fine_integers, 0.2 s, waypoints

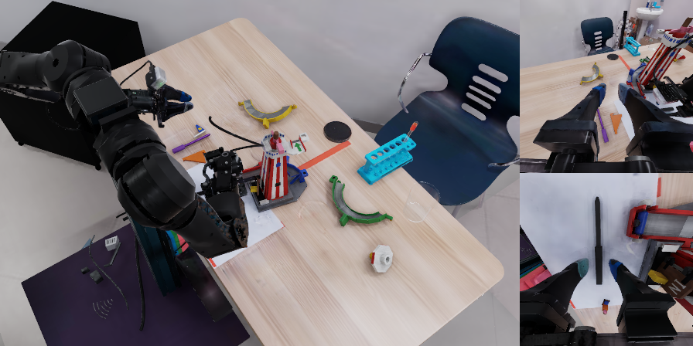R 201 21 25, 1 20 -98, 97 -22 -4, 33. L 236 215 202, 90 -34 -27, -35 -94 0, 20. Camera -98 -572 1094, 33 47 -82, 83 -56 1
20061,2055,2530,-23382,-18537,-1961,3326,23628,21541,20221,23056,-4154,17544,1952

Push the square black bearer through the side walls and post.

19896,2168,1730,-23381,-18537,-1820,0,23670,21477,20259,22977,-4256,17516,2026
